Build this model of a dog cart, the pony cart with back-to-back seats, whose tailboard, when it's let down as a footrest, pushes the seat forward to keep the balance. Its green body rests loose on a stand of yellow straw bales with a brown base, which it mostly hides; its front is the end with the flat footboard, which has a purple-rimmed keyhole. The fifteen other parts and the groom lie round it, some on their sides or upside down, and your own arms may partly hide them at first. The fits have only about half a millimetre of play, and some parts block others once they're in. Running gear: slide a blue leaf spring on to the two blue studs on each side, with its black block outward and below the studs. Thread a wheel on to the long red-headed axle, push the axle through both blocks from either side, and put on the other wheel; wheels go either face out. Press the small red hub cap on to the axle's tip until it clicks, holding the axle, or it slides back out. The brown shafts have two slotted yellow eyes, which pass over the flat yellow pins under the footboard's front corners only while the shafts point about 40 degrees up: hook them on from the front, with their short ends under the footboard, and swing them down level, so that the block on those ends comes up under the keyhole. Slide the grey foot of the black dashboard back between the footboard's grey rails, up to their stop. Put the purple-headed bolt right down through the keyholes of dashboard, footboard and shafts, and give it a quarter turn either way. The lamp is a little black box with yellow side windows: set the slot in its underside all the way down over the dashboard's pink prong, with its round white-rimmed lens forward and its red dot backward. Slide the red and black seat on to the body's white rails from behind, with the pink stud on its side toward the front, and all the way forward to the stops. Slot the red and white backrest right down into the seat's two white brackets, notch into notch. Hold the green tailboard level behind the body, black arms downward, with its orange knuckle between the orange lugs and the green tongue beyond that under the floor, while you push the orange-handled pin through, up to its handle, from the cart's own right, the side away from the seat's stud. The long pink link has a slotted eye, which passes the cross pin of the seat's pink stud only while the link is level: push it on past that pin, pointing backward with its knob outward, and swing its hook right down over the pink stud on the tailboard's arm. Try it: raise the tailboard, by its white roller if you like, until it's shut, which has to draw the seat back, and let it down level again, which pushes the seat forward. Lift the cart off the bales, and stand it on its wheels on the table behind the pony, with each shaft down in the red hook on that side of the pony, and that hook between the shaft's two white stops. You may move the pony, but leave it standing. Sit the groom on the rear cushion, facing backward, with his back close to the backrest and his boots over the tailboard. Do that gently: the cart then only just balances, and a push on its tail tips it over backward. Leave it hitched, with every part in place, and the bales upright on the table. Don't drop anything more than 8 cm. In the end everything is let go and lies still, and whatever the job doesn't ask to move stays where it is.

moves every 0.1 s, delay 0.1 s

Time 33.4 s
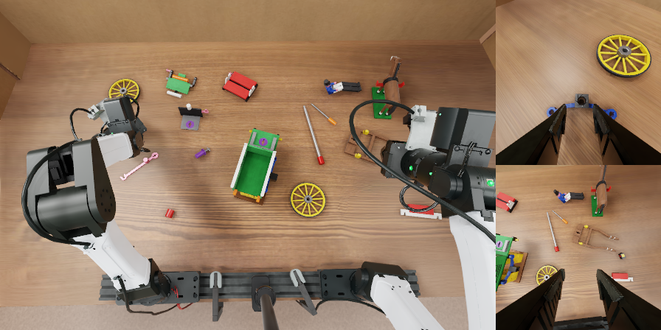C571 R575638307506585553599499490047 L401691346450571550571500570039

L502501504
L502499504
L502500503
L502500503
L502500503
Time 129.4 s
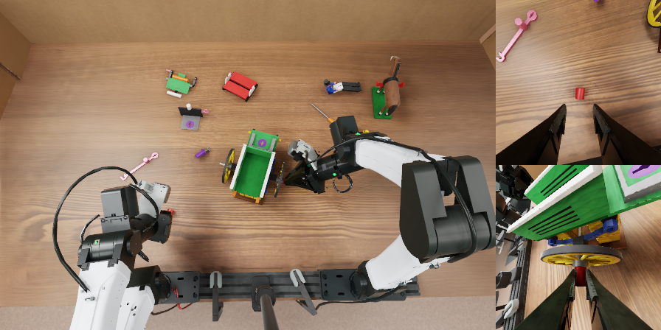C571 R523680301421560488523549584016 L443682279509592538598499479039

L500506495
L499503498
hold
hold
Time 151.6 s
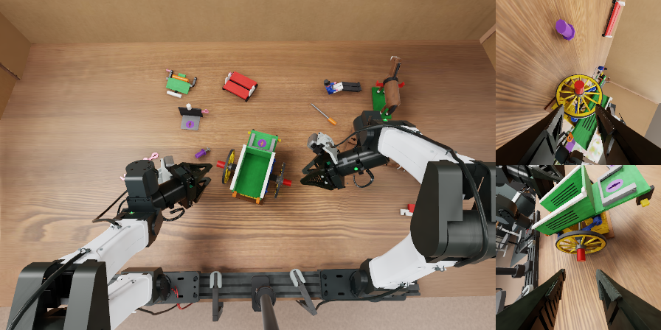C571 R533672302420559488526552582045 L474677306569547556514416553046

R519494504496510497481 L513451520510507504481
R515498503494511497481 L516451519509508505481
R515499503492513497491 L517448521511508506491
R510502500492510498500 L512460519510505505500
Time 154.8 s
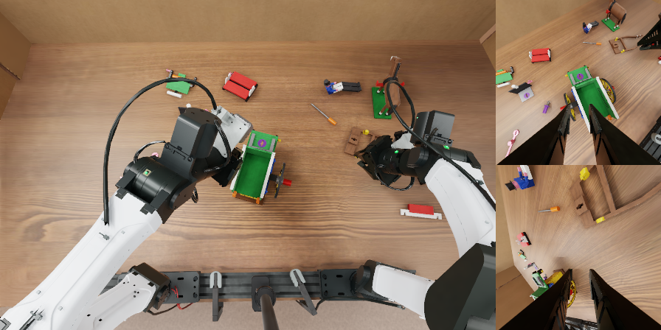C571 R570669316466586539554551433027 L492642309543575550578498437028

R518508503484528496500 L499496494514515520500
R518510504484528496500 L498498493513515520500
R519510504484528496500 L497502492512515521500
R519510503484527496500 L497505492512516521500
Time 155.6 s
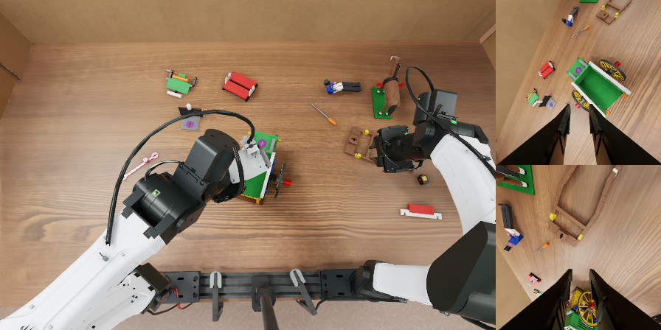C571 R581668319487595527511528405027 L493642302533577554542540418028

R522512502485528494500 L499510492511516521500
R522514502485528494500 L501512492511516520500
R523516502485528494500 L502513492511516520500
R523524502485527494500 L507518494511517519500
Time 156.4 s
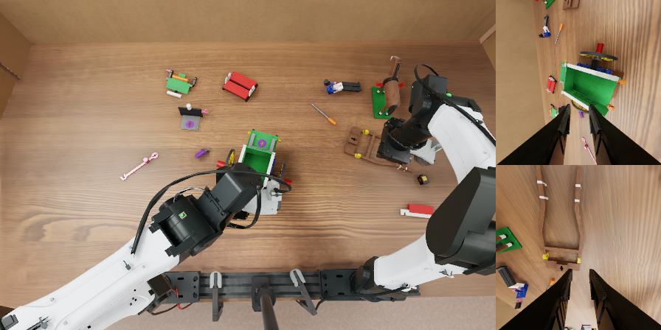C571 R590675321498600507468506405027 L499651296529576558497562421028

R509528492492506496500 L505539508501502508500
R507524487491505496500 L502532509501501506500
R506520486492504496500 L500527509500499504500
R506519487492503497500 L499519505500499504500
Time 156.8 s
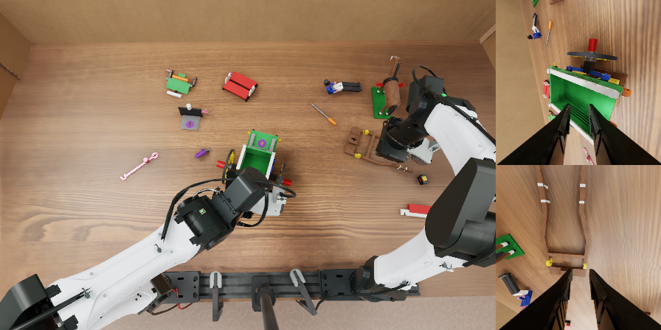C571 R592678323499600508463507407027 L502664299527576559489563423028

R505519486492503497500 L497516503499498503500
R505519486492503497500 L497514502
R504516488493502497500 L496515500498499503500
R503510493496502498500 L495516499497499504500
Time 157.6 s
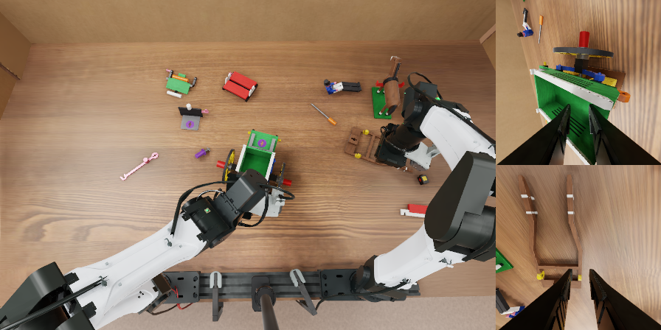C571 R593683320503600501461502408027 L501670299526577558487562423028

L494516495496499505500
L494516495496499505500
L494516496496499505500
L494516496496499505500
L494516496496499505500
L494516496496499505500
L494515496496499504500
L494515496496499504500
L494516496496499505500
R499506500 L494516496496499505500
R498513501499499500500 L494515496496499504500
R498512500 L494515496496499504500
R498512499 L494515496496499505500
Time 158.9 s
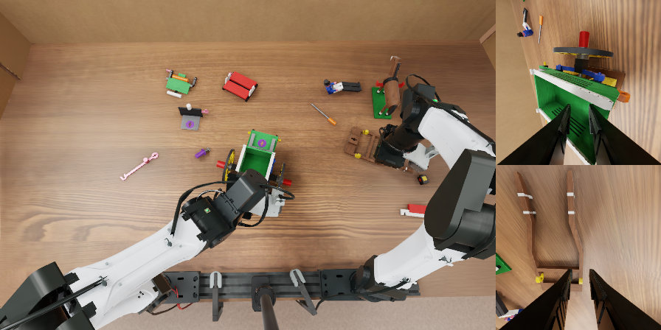C571 R593686320503600501461502408027 L501670299526577558487562423027

R499510501 L494516496496499505500
R499510500 L495515497497499504500
R499507499 L495515496497499504500
R499506499 L494516496496499505500
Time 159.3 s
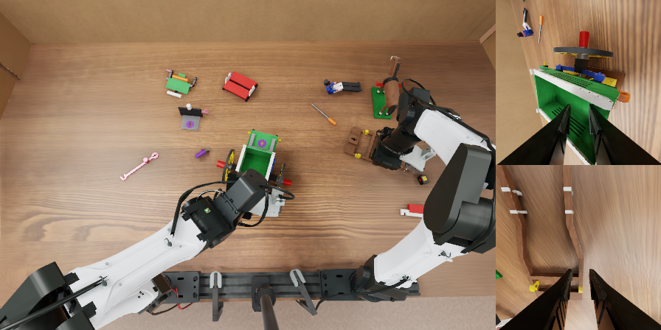C571 R593689320503600501461502408027 L501670299526577558487562423027

R500506501 L494516495496499505500
R500508500 L494516496496499505500
R499509500 L495515496496499504500
R499507499 L495515496496499504500
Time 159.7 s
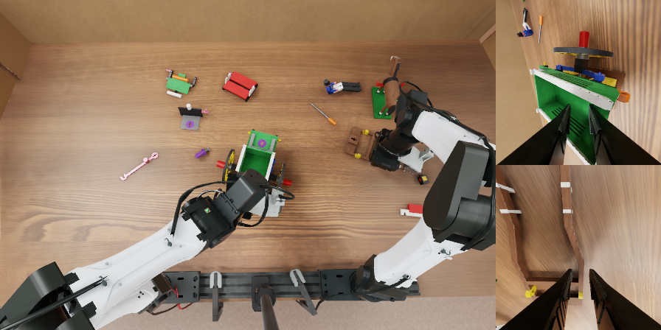C571 R593691320503600501461502408027 L501670299526577558487562423027

R500504500 L494516496496499504500
R500501500 L494516496496499505500
L494516496496499505500
L494516496496499505500
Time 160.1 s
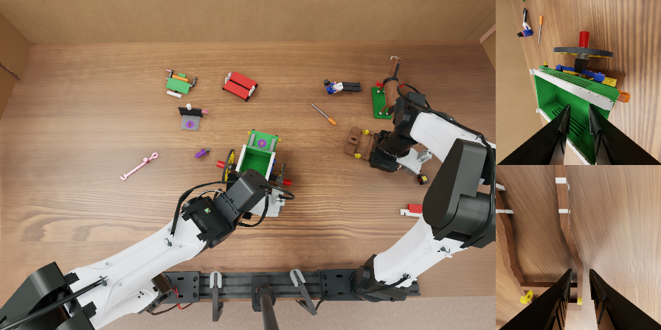C571 R593693320502600500461501408027 L501670299526577558487562423027

L494515496496499504500
L494515496496499504500
L494515496496499505500
L494516496496499505500
L495515496497499504500
R500499501500500500473 L495515496497499504500
R500499501500500500473 L494516496496499505500
R500499501500500500493 L494516495496499505500
R500499501500500500494 L494516495496499505500
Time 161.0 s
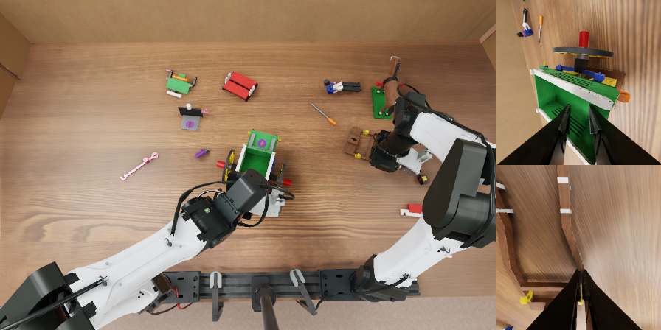C571 R593693320502600500461501408007 L501670299526577558487562423027

R500499501500500500494 L495515496496499504500
L495515496496499504500
L495515496496499504500
L494515496496499504500
L494515496496499505500
L494516496496499505500
R500499502 L495515496497499504500
R500499502 L495515496497499504500
L494516496496499505500
L494516496496499505500
L494516495496499505500
L495515496496499504500
L495515496496499504500
L495515496496499504500
L494515496496499505500
L494516496496499505500
R499489500 L498506498498499502500
R499478499500499500494 L501497501500500500500
R494465503502494498494 L500488497
R490454510505490497494 L499478493
R486455515508485495494 L500463492
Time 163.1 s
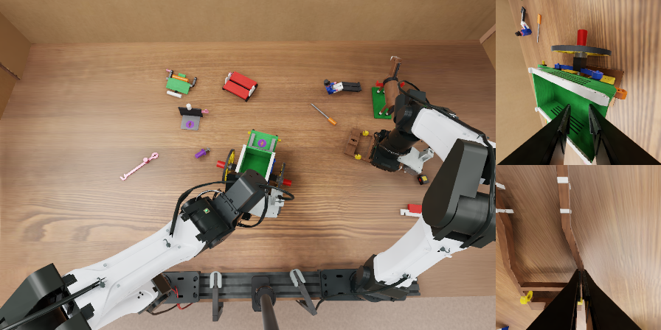C571 R592689319501600495462496407007 L500670298524579556485560421027

R486462518510482493494 L505449496504500496500
R489474511507484494494 L511444502506500492500
R487480510506482493494 L515463518508498491500
R485481512507480493494 L515488530508496494500
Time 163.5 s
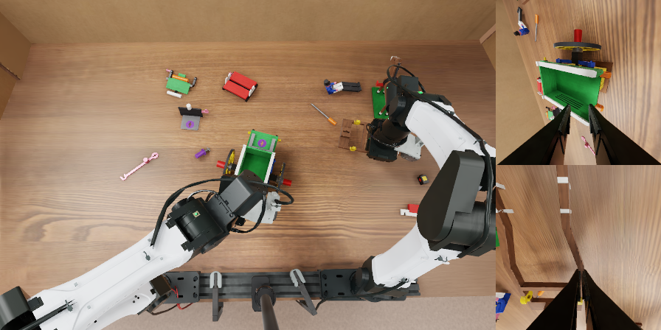C571 R586682323506600502478503403007 L498662294523581554483558421027

R480481515508477492494 L514509529505497497529
R480481517509476491494 L509521524503498499529
R480482517509475491494 L504519513502499500514
R480483516508475491494 L499518504
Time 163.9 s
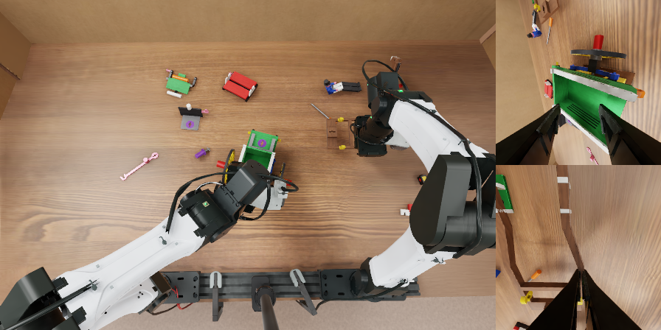C571 R579680327510599506498507400007 L502663302525576559488563424055

R480484516508476491494 L498513500498499502500
R480484518508476490494 L498509500498499502500
R479484519509476490494 L497511498497500503500
R479484520509476490494 L495515495495500504500
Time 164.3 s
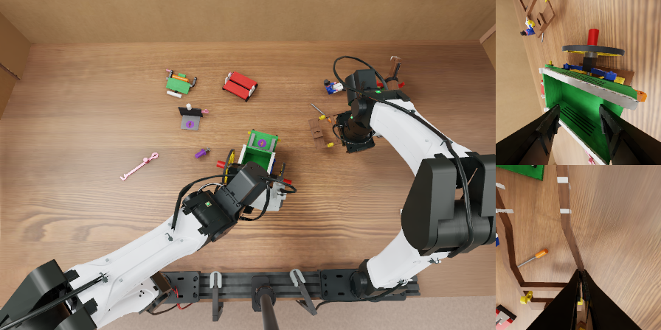C571 R569679333515598516526512404007 L501667302524577559487563423056

R478484521508476489494 L495515496495500504500
R478485522508477489494 L495515496496500503500
R477487524508477488494 L496514497496500503500
R477491523507477488494 L495515496496500504500
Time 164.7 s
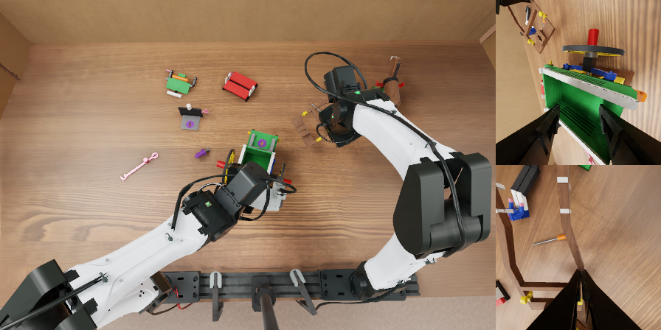C571 R560676339518595527547516413007 L501667302524577559487563423056

R477494522505477487494 L495515496496500504500
R476494522505478486494 L495515496496500504500
R475492524507478486494 L495515496496500504500
R474491525507478486494 L495515496496500504500
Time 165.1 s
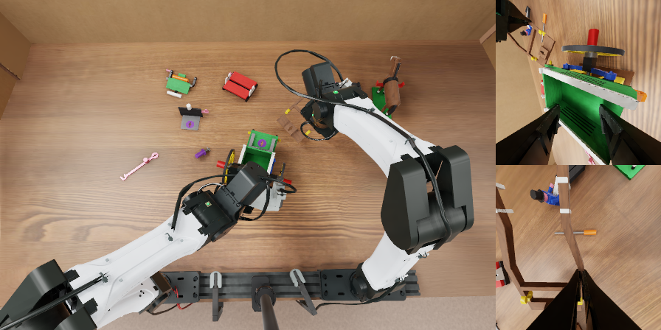C571 R549674347519590539570515430007 L501667302524577559487563423056

R474490524507478485494 L495515496496500504500
R473489524507479485494 L495515496496500504500
R472488519507479484494 L495515496496500504500
R470488516507479484494 L495515496496500504500
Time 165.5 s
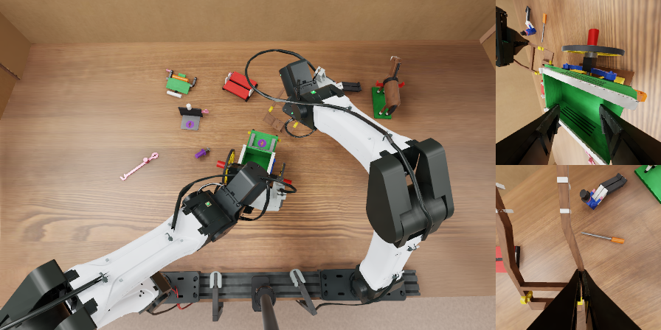C571 R538672354520584550585510449007 L501667302524577559487563423056

R474489502506482486494 L495515496496500504500
R479491492505485489494 L495515496496500504500
R487493486504488491494 L495515496496500504500
R494495482502491492494 L495515496496500504500
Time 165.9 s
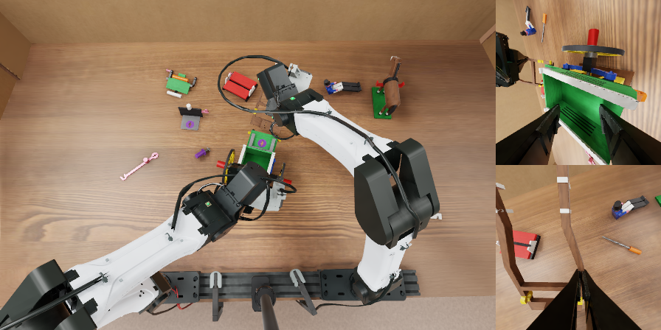C571 R527670356518579559594505465007 L501667302524577559487563423056

R500492482502494495494 L495515496496500504500
R501485485503497498494 L495515496496500504500
R503484486504499499494 L495515496496500504500
R503486487503500499494 L495515496496500504500
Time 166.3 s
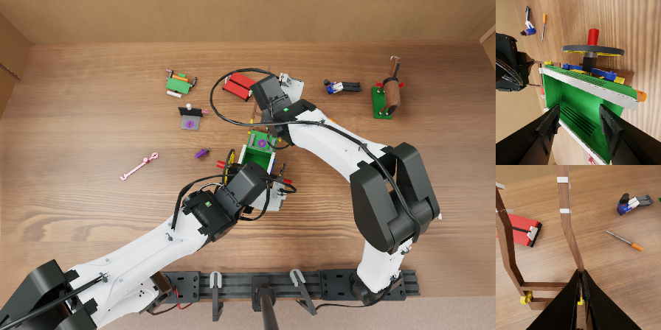C571 R524672351517579559596499473007 L501667302524577559487563423056

R503489486 L495515496496500504500
R503490486 L495515496496500504500
R504490485 L495515496496500504500
R505489488 L495515496496500504500
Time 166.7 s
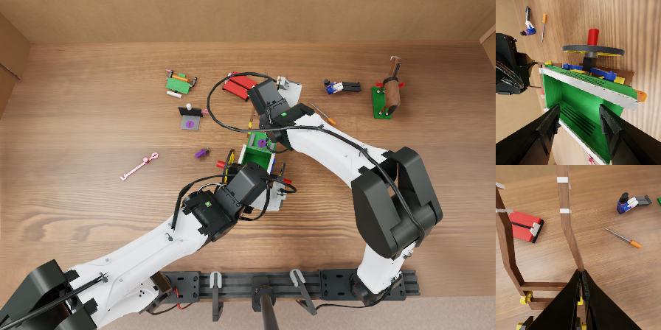C571 R522672348517578560597498474007 L501667302524577559487563423056

R506489491 L495515496496500504500
R507489493 L495515496496500504500
R507490493 L495515496496500504500
R507490493 L495515496496500504500
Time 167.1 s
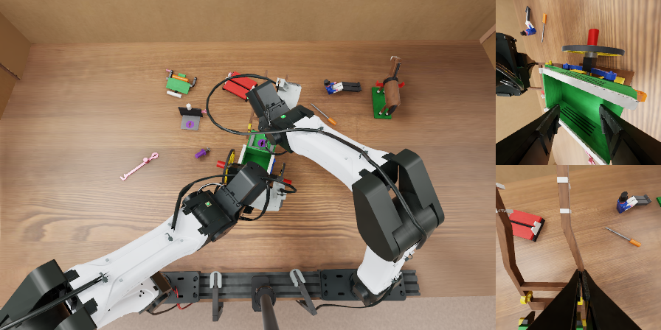C571 R522671347518578560597498474007 L501667302524577559487563423056

R504491496 L495515496496500504500
R503495498 L495515496496500504500
R502500498 L495515496496500504500
R501502498 L495515496496500504500
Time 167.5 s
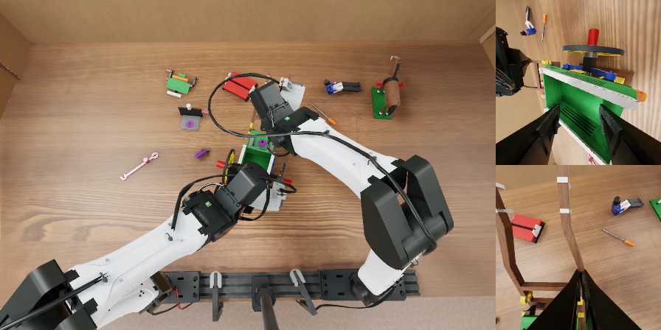C571 R524669346518577562596499473007 L501667302524577559487563423056

L495515496496500504500
L495515496496500504500
L495515496496500504500
R499500498 L495515496496500504500
R498499496 L495515496496500504500
R497499495 L495515496496500504500
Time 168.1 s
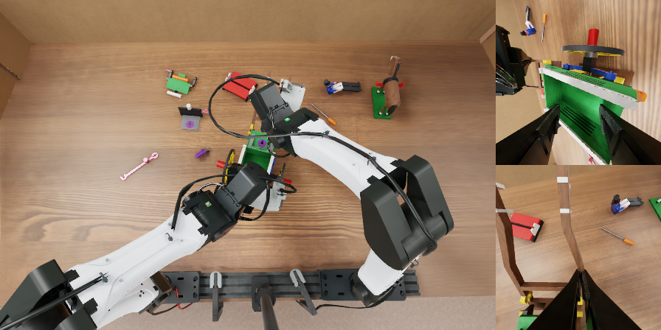C571 R524669346518577561596499473007 L501667302524577559487563423056

R498499495 L495515496496500504500
R499499496 L495515496496500504500
R500500496 L495515496496500504500
R500500497 L495515496496500504500
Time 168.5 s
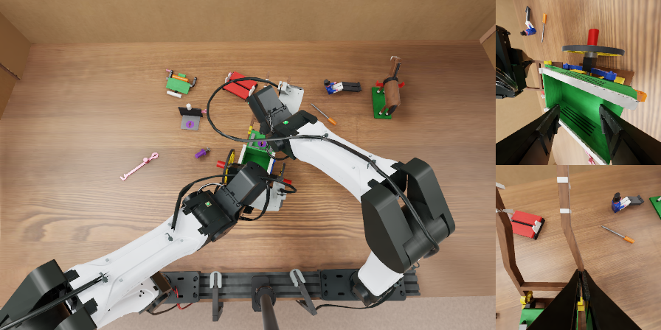C571 R523669344518577561596499473007 L501667302524577559487563423056

R500500497 L495515496496500504500
R500500497 L495515496496500504500
R500500497 L495515496496500504500
R499500496 L495515496496500504500
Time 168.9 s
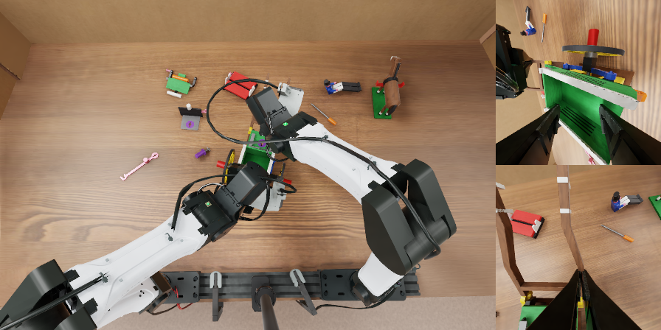C571 R523669343518577561596499473007 L501667302524577559487563423056

R499500496 L495515496496500504500
R499500495501499501494 L495515496496500504500
R498499494 L495515496496500504500
R498500495 L495515496496500504500
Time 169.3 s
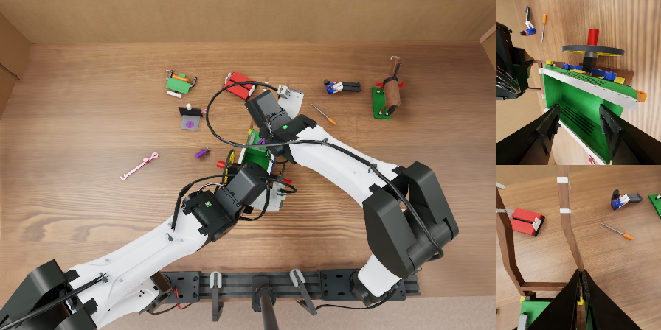C571 R522669341518577562596499473007 L501667302524577559487563423056

R497502496499499500494 L495515496496500504500
R497502497 L495515496496500504500
R496503496498498500494 L495515496496500504500
R496503497498498500494 L495515496496500504500
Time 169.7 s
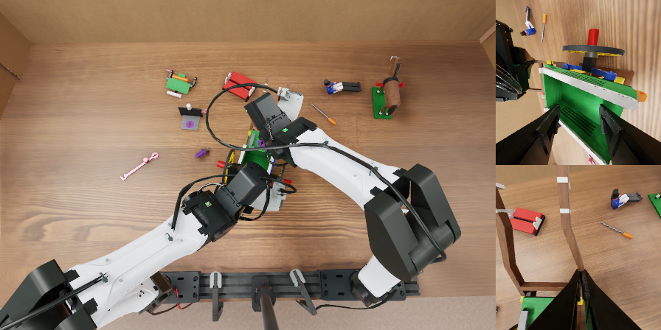C571 R522669341518576562596499473007 L501667302524577559486563423056

R496503497498498501494 L495515496496500504500
R496503497498498501494 L495515496496500504500
R496503497498498501494 L495515496496500504500
R496503497498498501494 L495515496496500504500
R496503497498498500494 L495515496496500504500
R496503497498498500494 L495515496496499504500
R497503497498498501494 L495515496495500504500
R497503497498498500494 L495515496495500504500
R497503497498498500494 L496514496496500503500
R497502498 L496514496496500503500
R497502498 L496515496496500503500
R497501499 L495515496496500504500
R497502499 L495515496496499504500
R497501499 L495515496496500504500
R499503499497499501494 L495515496496500504500
R501504499494500501494 L495515496496499504500
R501505500491499503494 L495515496496499504500
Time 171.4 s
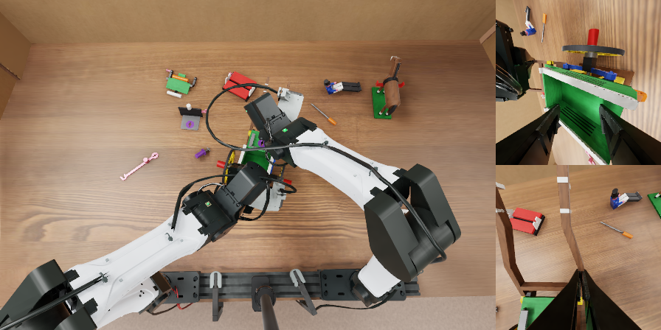C571 R522669340518576562596499473007 L501667302524577559486563423056

R499506502488499504494 L495515496496499504500
R497508505486498505494 L495515496496500504500
R496512506484497506494 L495515496496500504500
R496514506484497506494 L495515496496500504500
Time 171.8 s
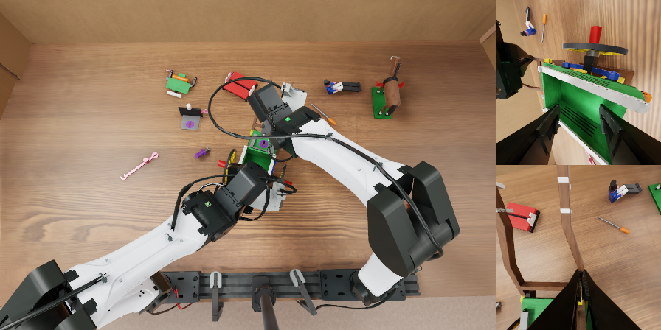C571 R524669340517583553596498471006 L501667302524577559486563423056

R496513506484497506494 L495515496496499504500
R495512507485497506494 L495515496496499504500
R495511507485497506494 L495515496496499504500
R495512507485497507494 L495515496496499504500
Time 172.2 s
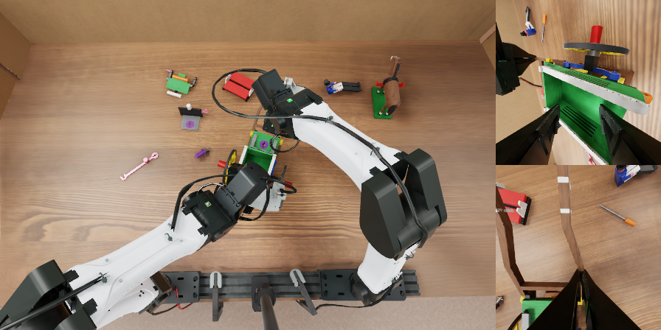C571 R524671341514591539595498470006 L501667302524577558486562423056

R495512507485497507494 L495515496496499504500
R495513507485497507494 L495515496496499504500
R496513506485497507494 L495515496496499504500
R496513506485497507494 L495515496496499504500
